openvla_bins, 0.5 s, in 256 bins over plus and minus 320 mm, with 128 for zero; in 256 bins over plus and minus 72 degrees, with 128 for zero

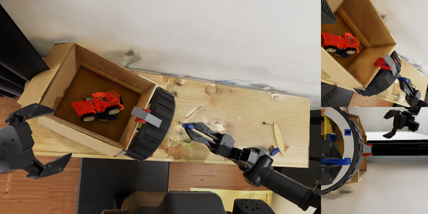R 105 74 804, -85 -46 -25, 42 -88 19, 12. L -244 63 577, 36 -16 92, 35 94 3, 108. Camera 1019, 28 -7 -96

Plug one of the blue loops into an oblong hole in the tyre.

126 127 127 128 128 128 0 128 128 128 128 128 128 254
